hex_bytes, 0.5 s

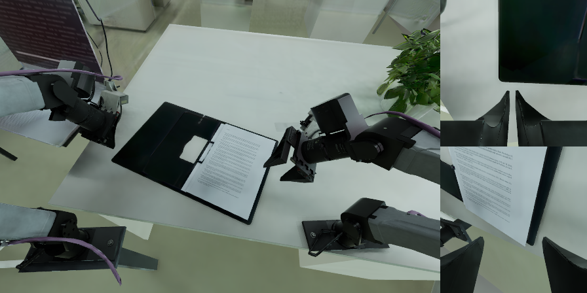R 165 458 243, -52 81 27, 77 58 -27, 67. L -326 485 343, 12 94 31, 93 0 -36, 6. Camera 563, 2 82 57, 100 -2 0

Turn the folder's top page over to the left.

7558C79DC8777D787D4957828339BF7EF7F2858FFF
